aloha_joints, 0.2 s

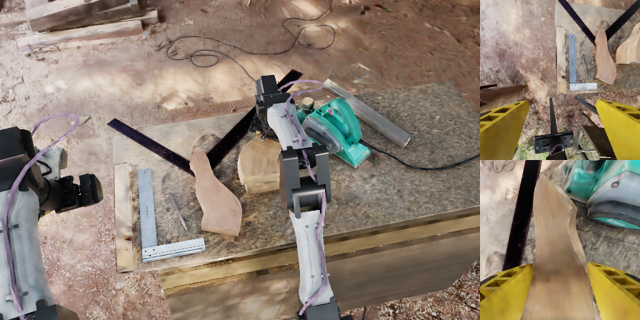R joints -1 135 123 -52 10 32, 563 -271 97, 43 -18 -89, -55 -83 -10, 74. L joints 9 80 95 -80 13 4, 298 240 281, 43 -16 -89, 0 -98 18, 94. Camera -249 -9 1003, 62 -12 -77, -20 -98 0
[0.162, 1.404, 1.650, -1.395, 0.231, 0.069, 1.00, -0.025, 2.364, 2.150, -0.902, 0.170, 0.550, 0.78]

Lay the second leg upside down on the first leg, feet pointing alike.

[0.126, 1.440, 1.589, -1.293, 0.376, -0.051, 1.00, -0.037, 2.207, 1.991, -0.807, -0.015, 0.617, 0.35]
